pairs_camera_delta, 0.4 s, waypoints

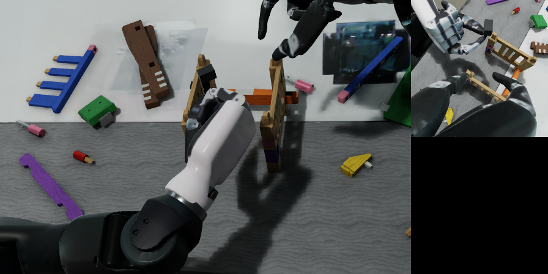R 80 -117 705, -43 69 58, -38 -72 58, 33, tips 3 86 174, 5 142 185, -7 91 119, -28 92 121, -46 95 119. L 6 -55 748, -30 -64 71, 91 -42 0, 5, tips 14 111 162, 16 143 168, 22 103 108, 41 105 108, 58 110 105. Camera 720, -19 -61 -77

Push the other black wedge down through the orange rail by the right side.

R: position x=-43 y=-9 z=+0 rotation rx=-7.6 ry=-3.9 rz=-4.6 grip=-3 thumb thumb_x=+0 thumb_y=+0 thumb_z=+0 | L: position x=+9 y=-11 z=-3 rotation rx=+2.5 ry=-1.7 rz=+1.7 grip=-5 thumb thumb_x=+0 thumb_y=+0 thumb_z=+0 index index_x=+0 index_y=+0 index_z=+0
